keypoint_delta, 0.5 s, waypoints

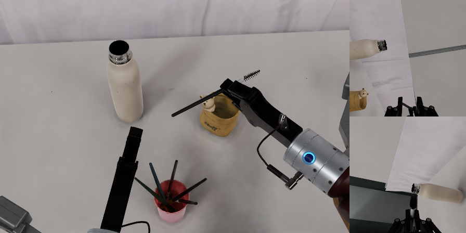R 81 508 374, -66 9 75, 26 96 11, 6. L -58 507 282, 18 -2 98, 19 -98 -6, 24. Camera 782, 0 85 53, 100 0 0

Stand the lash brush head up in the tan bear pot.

R525514585487565475501542485 L474569470547504487506493502
